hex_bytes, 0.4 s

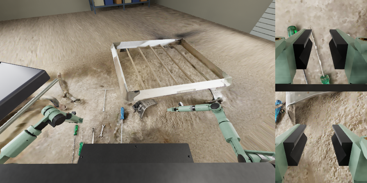R 290 810 523, -63 68 37, 78 52 36, 33. L -451 811 409, 0 95 30, 100 0 0, 22. Base. Camera 957, 1 74 67, 100 -1 0

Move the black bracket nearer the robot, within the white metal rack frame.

80080080080080080090F800800800800800800AE57CC8FB87D
